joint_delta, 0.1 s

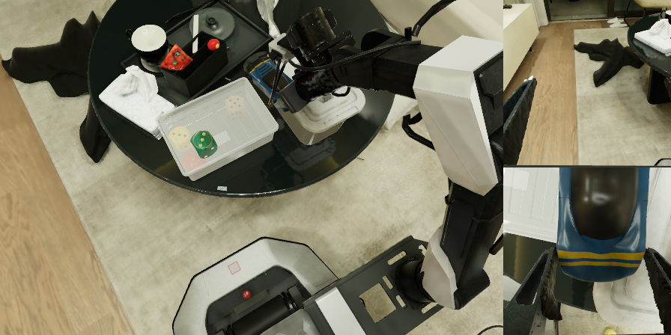R joints 5 120 -87 29 3 -7, 454 -283 189, 46 9 -89, 22 -97 1, 63. L joints 2 1 0 -1 -1 0, 123 328 265, 100 1 -2, 1 -100 -3, 101. Camera 162 -23 742, 32 -18 -93, -49 -87 0

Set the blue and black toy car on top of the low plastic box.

R510562406559541420459
